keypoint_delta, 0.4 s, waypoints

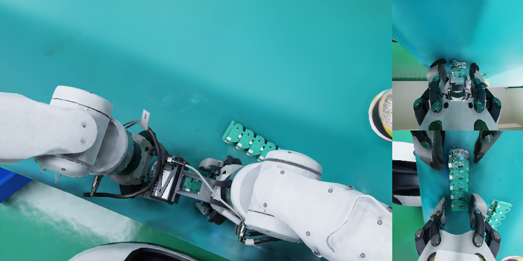R 18 907 73, -39 91 11, 28 0 96, 53. L -65 906 99, 36 93 -10, 27 0 96, 51. Camera 921, 0 98 18, 100 0 0

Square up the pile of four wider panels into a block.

R511480499486495497505502506 L491480500514494509493504498
